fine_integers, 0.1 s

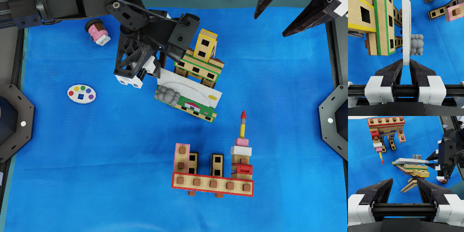R 90 -149 354, -43 45 -79, 38 88 30, 52. L 74 40 180, -23 -32 -92, -91 40 9, 12. Camera -163 15 770, 23 -1 -97, 0 -100 1
8955,-14907,35376,-4027,-25277,-5408,5186,7404,4019,18031,15291,-22958,1975,1165

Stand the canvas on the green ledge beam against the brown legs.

8982,-14898,35394,-4044,-25267,-5403,5162,7879,3646,18024,15301,-22802,2092,0
